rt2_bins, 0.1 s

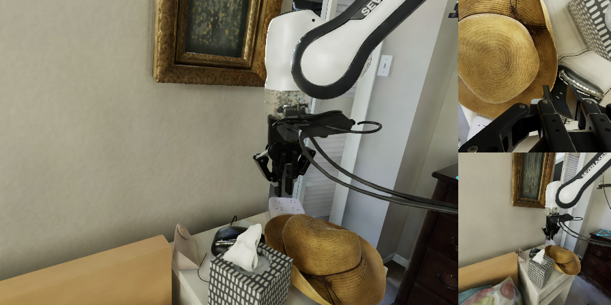R 595 -50 218, -7 -4 -100, 68 73 -8, 23. Camera 451 513 503, 42 -84 -34, -88 -47 6

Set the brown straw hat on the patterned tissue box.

0 129 128 124 127 128 126 185
